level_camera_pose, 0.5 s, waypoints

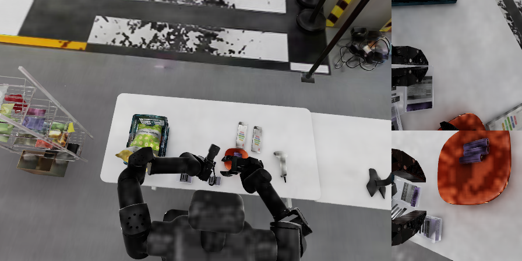R 173 1389 335, -52 84 15, -15 9 -99, 56. L 49 1378 375, -4 88 48, 88 26 -39, 2. Camera 1457, 1 93 37, 100 -1 0
R543847334448584515485509401056 L512845344496588548588526461002

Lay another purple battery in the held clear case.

R556850342478598503560516422060 L512845344496588548588526461000
